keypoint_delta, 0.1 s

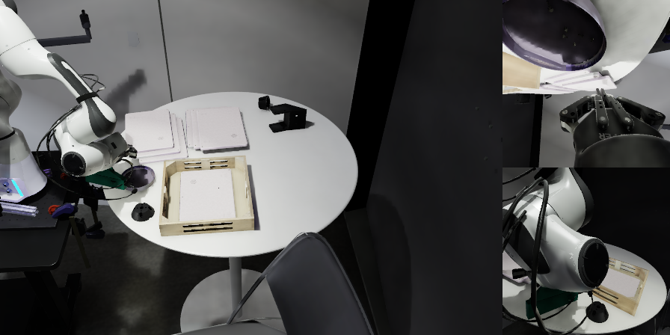R -428 936 1207, 16 51 85, -97 -8 23, 7. Camera 1006, 0 65 76, 100 0 0

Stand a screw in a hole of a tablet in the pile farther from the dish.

R508485492492531480500532478
